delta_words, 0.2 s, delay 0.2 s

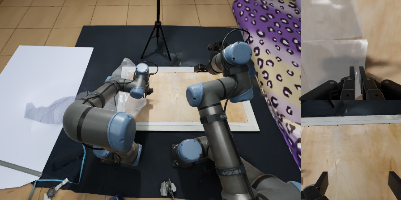R 284 627 494, 2 88 47, 100 0 -4, 88. L -56 962 535, -1 100 -1, 100 1 5, 8. Camera 1051, -1 89 46, 100 1 0

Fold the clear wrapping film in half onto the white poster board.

L left 80 up 52 away 37 tipnear 3 ccw 1 tipright 2 close 8
